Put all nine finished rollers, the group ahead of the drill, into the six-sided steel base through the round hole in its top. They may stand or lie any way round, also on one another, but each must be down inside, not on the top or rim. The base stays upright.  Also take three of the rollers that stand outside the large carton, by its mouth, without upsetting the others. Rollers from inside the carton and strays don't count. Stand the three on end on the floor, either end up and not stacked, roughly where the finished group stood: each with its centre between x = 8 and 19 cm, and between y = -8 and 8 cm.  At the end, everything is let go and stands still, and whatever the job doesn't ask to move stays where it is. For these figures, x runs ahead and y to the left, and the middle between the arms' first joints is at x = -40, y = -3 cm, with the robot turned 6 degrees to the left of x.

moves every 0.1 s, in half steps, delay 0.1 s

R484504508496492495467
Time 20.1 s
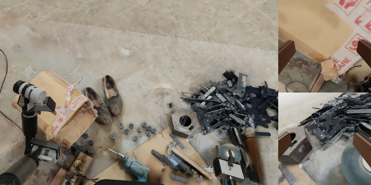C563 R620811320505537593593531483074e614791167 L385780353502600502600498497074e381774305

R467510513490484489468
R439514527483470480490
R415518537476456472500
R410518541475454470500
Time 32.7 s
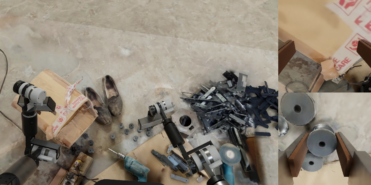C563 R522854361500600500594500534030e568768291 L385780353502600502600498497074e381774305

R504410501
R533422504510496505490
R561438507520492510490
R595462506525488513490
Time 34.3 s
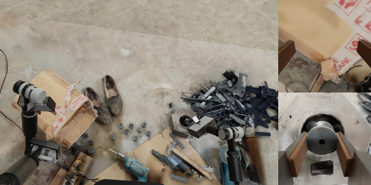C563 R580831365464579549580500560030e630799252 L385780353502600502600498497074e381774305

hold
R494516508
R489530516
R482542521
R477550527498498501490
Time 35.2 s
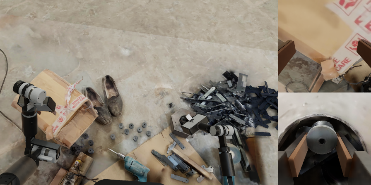C563 R574846374463580548580500560030e623799256 L385780353502600502600498497074e381774305

R494514508
hold
hold
hold
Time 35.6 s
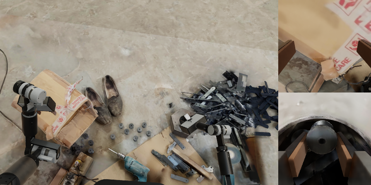C563 R573848375463580548580500560030e622799258 L385780353502600502600498497074e381774305

R500500500500500500514
R500500500500500500507
hold
hold
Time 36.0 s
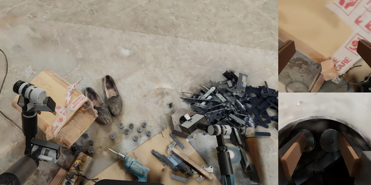C563 R573848375463580548580500560037e622799258 L385780353502600502600498497074e381774305

hold
hold
hold
R508484491
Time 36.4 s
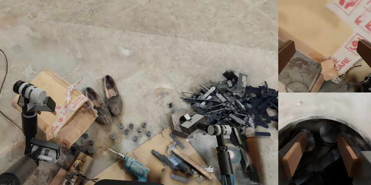C563 R573848375463580548580500560037e622799257 L385780353502600502600498497074e381774305

R513468481
R523446469
R533428459
R525434462
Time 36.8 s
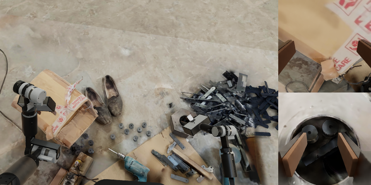C563 R577839370463580548580500560037e625799255 L385780353502600502600498497074e381774305

R514444468
R476472474490510495500
R440496480478518491500
R401502483473520488500
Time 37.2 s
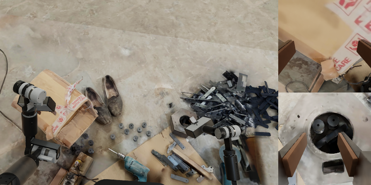C563 R575830362468584544583502556037e624798256 L385780353502600502600498497074e381774305

R380508482470524485500
R371514480468524486500
R371520480468524488500
R377534480468522488500
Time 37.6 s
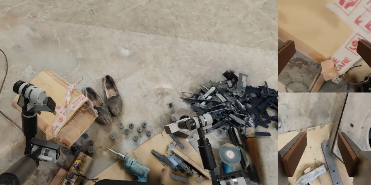C563 R551834357486596526593504538036e600794270 L385780353502600502600498497074e381774305

R382546481468522488500
R399540483475518489500
R415534485480514490500
R442524490485512494500
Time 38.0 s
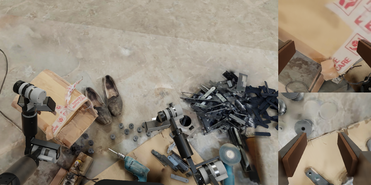C563 R527844353497600506598501522036e577783280 L385780353502600502600498497074e381774305

R465512495490506497500
R484506497
R496498499
Re510500505
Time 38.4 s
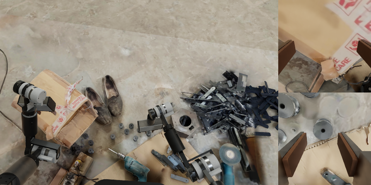C563 R521847352500600500598500518036e569776284 L385780353502600502600498497074e381774305

Re508500506
hold
hold
hold
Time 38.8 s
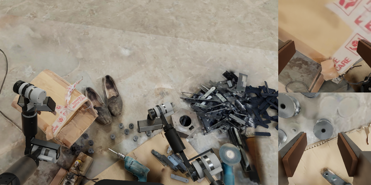C563 R521846352500600500598500518036e570776285 L385780353502600502600498497074e381774305

R500514500500500500505
R500526500500500500505
R502534499
R502542499
R501534497
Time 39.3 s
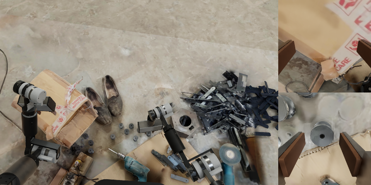C563 R521853353500600500598500517041e570776284 L385780353502600502600498497074e381774305

R499524498
R500512500
Re510502503
Re510502503
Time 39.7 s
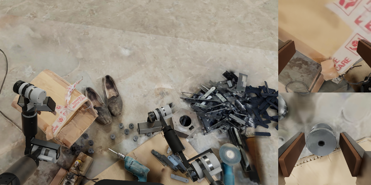C563 R521857352500600499598500518041e570776284 L385780353502600502600498497074e381774305

hold
hold
hold
R500500500500502500479
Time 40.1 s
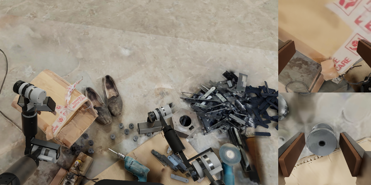C563 R521857352500600500598500518041e570776285 L385780353502600502600498497074e381774305

R500500500500502500479
R500500500500500500491
R500500500500500500491
R500500500500500500491
R500480500
R500458500
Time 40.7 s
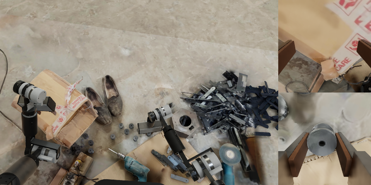C563 R521856352500600499599500517030e571776285 L385780353502600502600498497074e381774305

R505428503
R511402502
R549420513519510500490
R586444524535520499490
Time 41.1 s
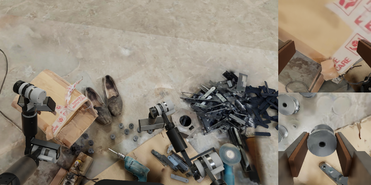C563 R524839353500600503599499515030e575777285 L385780353502600502600498497074e381774305

R615468520540526499490e602568453
R629476524542528499490e609564446
R633488525541528497490
R632496523544528498490
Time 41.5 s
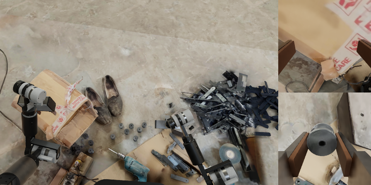C563 R549831359505594533600497494030e595791274 L385780353502600502600498497074e381774305

R618500517537524498490
R599504513529520499490
R568504509520514497490
R542504505512508498490
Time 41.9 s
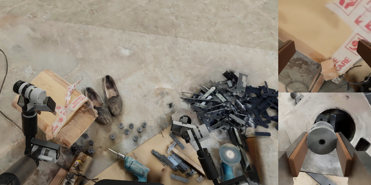C563 R572830363514582556597500477030e610799261 L385780353502600502600498497074e381774305

R518502502506504500490
R506502498
hold
hold
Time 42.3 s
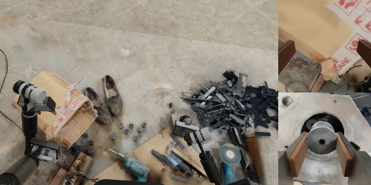C563 R576830364516579559597500474030e613800258 L385780353502600502600498497074e381774305

hold
R502516512
R505530521
R507540527
R509548533
R512550534
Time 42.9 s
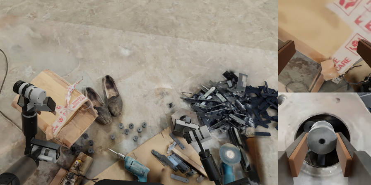C563 R578838369516579559597500474030e613800259 L385780353502600502600498497074e381774305

R509550533
R506540525
R506528519
R503514509
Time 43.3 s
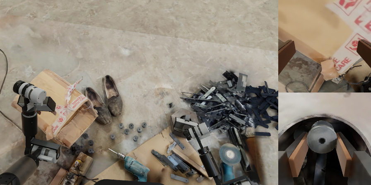C563 R580847375516579559597500474030e613799261 L385780353502600502600498497074e381774305

hold
hold
hold
R498500501500500500514
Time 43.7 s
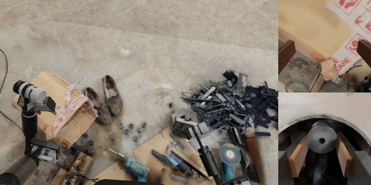C563 R580849376516579559597500474029e613798261 L385780353502600502600498497074e381774305

R498500501500500500507
hold
hold
hold
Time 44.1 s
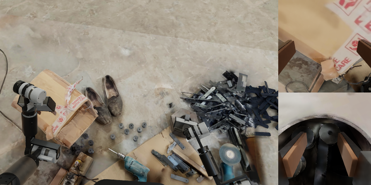C563 R580849376516579559597500474036e613798261 L385780353502600502600498497074e381774305

hold
hold
R499484490
R495468479
R490448463
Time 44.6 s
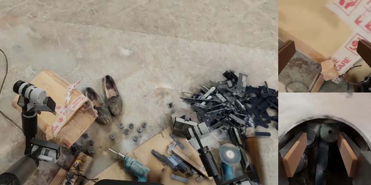C563 R579846375516579559597500474036e613799261 L385780353502600502600498497074e381774305

R488430451
R482432453
R476440455
R444470464489506506500
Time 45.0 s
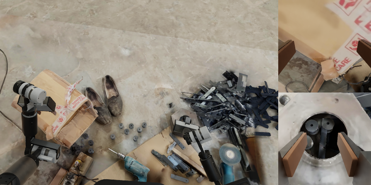C563 R576832365516579559596500474036e611799259 L385780353502600502600498497074e381774305

R417498473480512511500
R392506475479514511500
R378516471475516513500e380474526
R375520473475518515500e383468523
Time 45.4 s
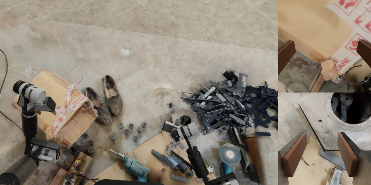C563 R557832357515589544593502464036e594797263 L385780353502600502600498497074e381774305

R376524470474518515500
R378528471473518513500
R378530471475518513500
R380528471475516515500
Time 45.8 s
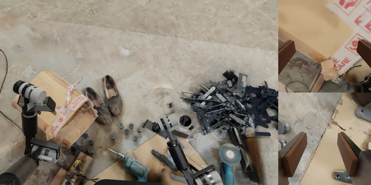C563 R530838351510597523586503450036e572788269 L385780353502600502600498497074e381774305

R383528472475516515500e441440543
R399524477479514511500e456442544
R420518483484512508500
R442512486487508506500
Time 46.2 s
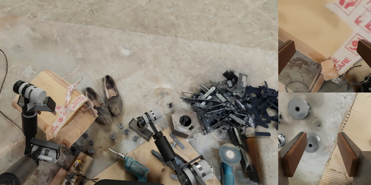C563 R507845345502600505579501439036e559776277 L385780353502600502600498497074e381774305

R465506491492504503500
R487502498
hold
hold
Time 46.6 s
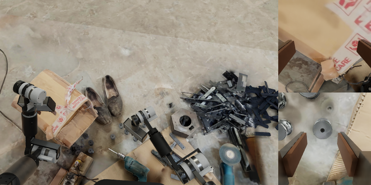C563 R500846343500600500577500437036e556770281 L385780353502600502600498497074e381774305

hold
R500514500500500500505
R500526500501500502505
R500536500
R501544497
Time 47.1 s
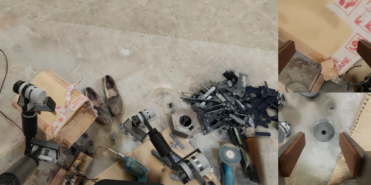C563 R500850344499600501577501436040e556770281 L385780353502600502600498497074e381774305

R501534497
R502524499
R500512500
hold
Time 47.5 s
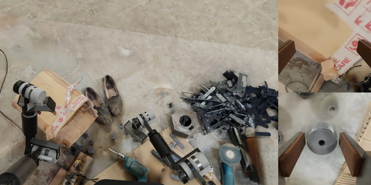C563 R500857343499600500577501436041e556770281 L385780353502600502600498497074e381774305

hold
hold
hold
R500500500498500501480
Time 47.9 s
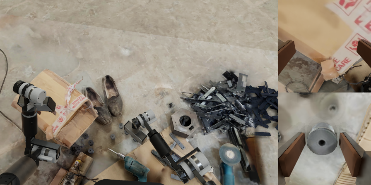C563 R500857343499600500577501437041e556770282 L385780353502600502600498497074e381774305

R500500500498500501480
R501500502500500500491
R500500500500500500491
R502500499500500500491
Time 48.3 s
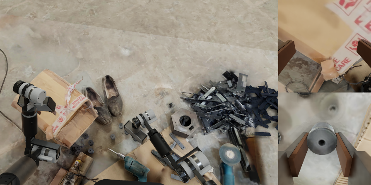C563 R500857344499600500577500436030e556769282 L385780353502600502600498497074e381774305

R500482500
R500464500
R503436503
R508410504
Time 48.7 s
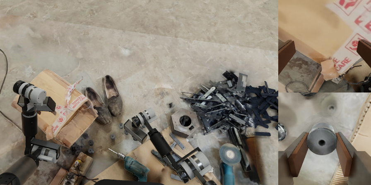C563 R500850343499600499577500436030e557770282 L385780353502600502600498497074e381774305

R536426513506506494490
R563448523512512485490
R591468531514516480490e549520515
R611482536518520477490e563524517
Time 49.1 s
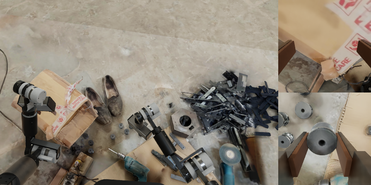C563 R510836347507600505573498431030e562773283 L385780353502600502600498497074e381774305

R622486541519520475490
R618486538519520475490
R618486538519522475490
R620488537521522474490
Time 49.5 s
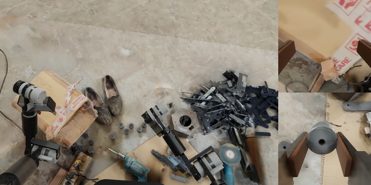C563 R536832355528595516560496420030e574777286 L385780353502600502600498497074e381774305

R618492538519520477490
R616496537514518478490
R601500529513516481490
R584500524513514483490
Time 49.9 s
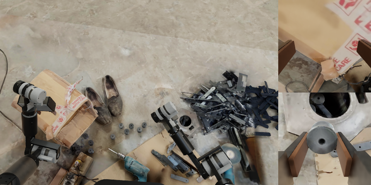C563 R562831363547585523547498412030e584779287 L385780353502600502600498497074e381774305

R556500517509510489490
R535502511504506494490
R516500505
hold
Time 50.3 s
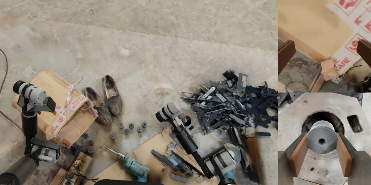C563 R573831367555580524540500409030e589780288 L385780353502600502600498497074e381774305

hold
hold
R510516505
R520530508
R529542509
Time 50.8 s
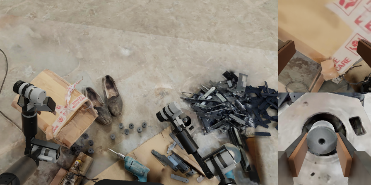C563 R574833368555580524540500409030e590780288 L385780353502600502600498497074e381774305

R534550512
R535550511
R534550512
R526540508
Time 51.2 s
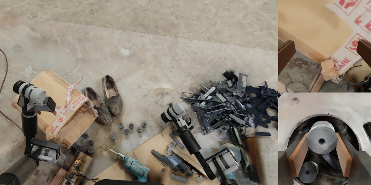C563 R581843371555580524541500409030e592782287 L385780353502600502600498497074e381774305

R518528504
R510514503
R504504499
hold
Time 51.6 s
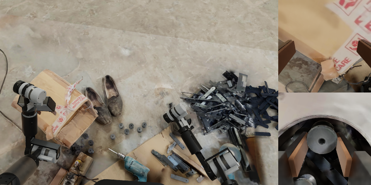C563 R584848372555580524540500409030e593782287 L385780353502600502600498497074e381774305

hold
hold
R500500500500502500514
R500500500500502500507
hold
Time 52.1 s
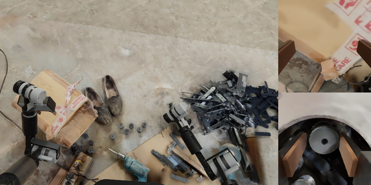C563 R585849372555580524540500408038e593782287 L385780353502600502600498497074e381774305

hold
hold
hold
hold
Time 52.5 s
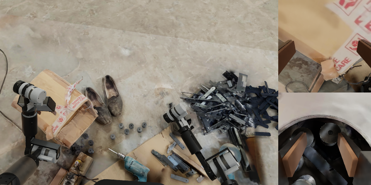C563 R585849372555580524540500408037e593782287 L385780353502600502600498497074e381774305

R488484496
R478466493
R464444487
R451424481
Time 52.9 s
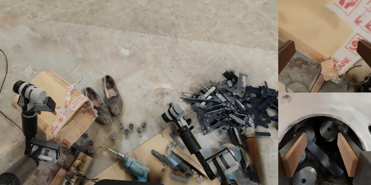C563 R581843370555580523539500408037e592781287 L385780353502600502600498497074e381774305

R439432483500494500500
R433444483500488500500
R408478485498470501500
R384510489495452504500
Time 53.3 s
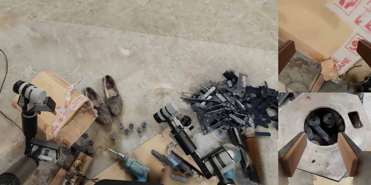C563 R567830366553580527547499412037e587780287 L385780353502600502600498497074e381774305

R379520486495450504500
R381522485494452502500
R378526484492448503500
R374528484495444504500
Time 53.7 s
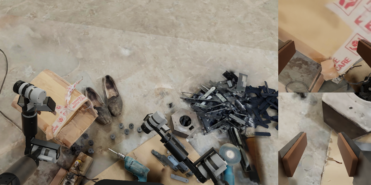C563 R540834363537583542577497436036e579781283 L385780353502600502600498497074e381774305

R373528482495446504500
R372530482492446503500
R372530484494446502500
R374528484494448502500
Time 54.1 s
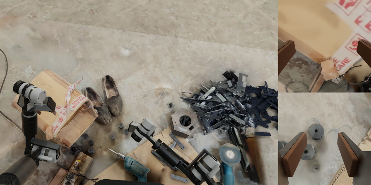C563 R511841360515586550597498475036e572781280 L385780353502600502600498497074e381774305

R391524484494454502500
R407518487497460503500
R438512491496474501500
R463508496497486499500
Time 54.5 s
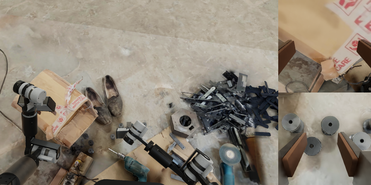C563 R489846357496587548600500508036e565778280 L385780353502600502600498497074e381774305

R482504498500492500500
hold
hold
hold
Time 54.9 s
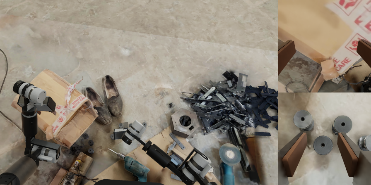C563 R485846357494588548599500513036e563777279 L385780353502600502600498497074e381774305

hold
R500512500500500500505
R499524498500500500505
R501534496
R501542497
R501534497
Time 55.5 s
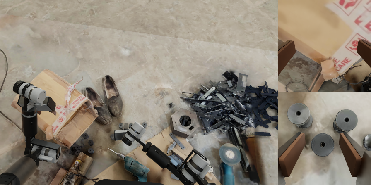C563 R485852357494588548599500513041e562778278 L385780353502600502600498497074e381774305

R501524497
R501512497
hold
hold
